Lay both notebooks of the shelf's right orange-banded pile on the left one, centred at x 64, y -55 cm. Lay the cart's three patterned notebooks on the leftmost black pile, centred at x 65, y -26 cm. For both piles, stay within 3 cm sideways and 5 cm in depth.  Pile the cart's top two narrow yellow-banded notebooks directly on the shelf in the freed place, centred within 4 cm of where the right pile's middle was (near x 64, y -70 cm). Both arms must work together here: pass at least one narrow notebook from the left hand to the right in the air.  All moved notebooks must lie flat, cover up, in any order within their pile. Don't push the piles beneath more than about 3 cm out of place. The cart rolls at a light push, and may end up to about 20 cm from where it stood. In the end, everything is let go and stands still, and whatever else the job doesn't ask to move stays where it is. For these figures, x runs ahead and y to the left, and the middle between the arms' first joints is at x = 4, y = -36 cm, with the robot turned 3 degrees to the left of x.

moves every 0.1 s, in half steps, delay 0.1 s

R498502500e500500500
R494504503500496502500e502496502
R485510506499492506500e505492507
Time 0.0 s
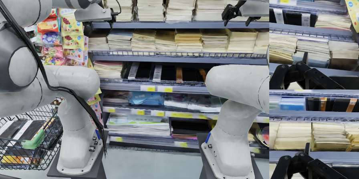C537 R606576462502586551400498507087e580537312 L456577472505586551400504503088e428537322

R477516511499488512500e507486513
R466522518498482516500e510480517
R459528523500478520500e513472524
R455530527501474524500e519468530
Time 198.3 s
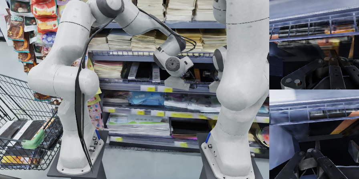C537 R606661497499554584401488507055e574520411 L564668510529563572407500537000e462549447

L492524485
R516520516497504508500 L492524485
R536536533494506515500 L492524485
R546544540492506515500 L492524485
R549552542490510515500 L492524485
R543554541488512513500 L492524485
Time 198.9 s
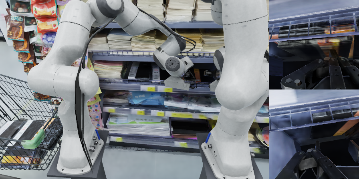C537 R609664501497556583402481509055e572523416 L564668510529563572407500537000e462549447

R528552536489512511500 L492524485
R520548533489512509500 L492524485
R513540524489510505500 L492524485
R510532517490510503500 L492524485
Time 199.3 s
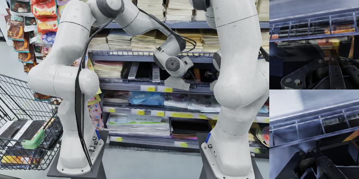C537 R612671505498560580404476515055e569529424 L564668510529563572407500537000e462549447

R509522511494508501500 L492524485
R507514507496506500500 L492524485
R508508503498506500500 L492524485
R508502501500506500500 L492524485
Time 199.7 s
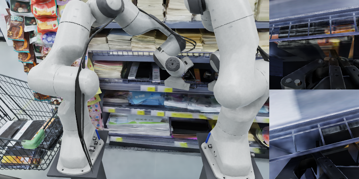C537 R611675507498562578404476516055e566532427 L564668510529563572407500537000e462549447

R500500500500500500500 L492524485
L492524485
L492524485
L492524485
R498500502 L492524485
R494500503500502500500 L492524485
R490500503 L492524485
R486500502 L492524485
R482500502 L492524485
R480500502 L492524485
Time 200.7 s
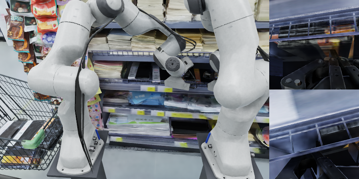C537 R610675508497562578404475516055e566532427 L564668510529563572407500537000e462549447

R475500503 L492524485
R471500503 L492524485
R471500503 L492524485
R471500503 L492524485
R471500503 L492524485
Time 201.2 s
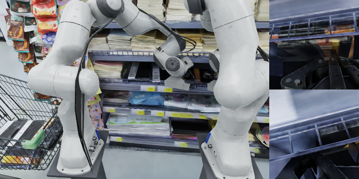C537 R610675508498562578405476517055e566532427 L564668510529563572407500537000e462549447

R471500503 L492524485
R471500503 L492524485
R472500501 L492524485
R472500501 L492524485
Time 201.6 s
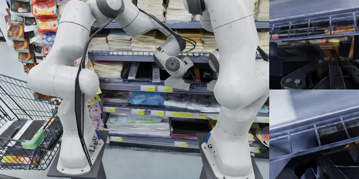C537 R610675508499562578405476519055e565533427 L564668510529563572407500537000e462549447

R472500501 L492524485
R472500501 L492524485
R472500501 L492524485
R472500501 L492524485
R472500501 L492524485
R472500501 L492524485
R470500502 L492524485
R467500504 L492524485
R465494504500496496500 L492524485
R466488502503494494500 L492524485
R464480496505490491500 L492524485
R465474490507488489500 L492524485
R464468484509486489500 L492524485
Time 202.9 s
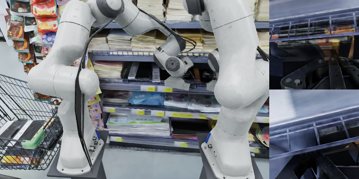C537 R610674508501562578404479517055e565533426 L564668510529563572407500537000e462549447

R465462476511484491500 L492524485
R463458469515482494500 L492524485
R464454465515482496500 L492524485
R464460467512486499500 L492524485
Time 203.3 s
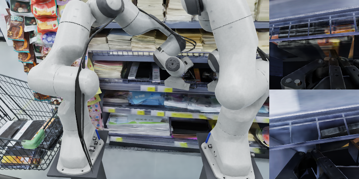C537 R610672507500560580402484512055e564532425 L564668510529563572407500537000e462549447

R463466471510488501500e515464461 L492524485
R464472478508490503500 L492524485
R464476482506492503500 L492524485
R466480484504492502500 L492524485
